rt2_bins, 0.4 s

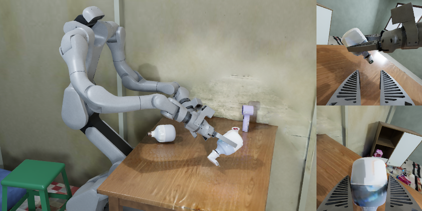R 747 -86 128, 76 34 -55, 53 -82 23, 104. L 594 -29 112, 54 -77 -35, -66 -64 40, 59. Camera 961 -1668 885, -32 88 -34, 94 34 0

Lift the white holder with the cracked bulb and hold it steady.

0 100 141 154 168 89 117 57 128 128 128 128 128 128 127
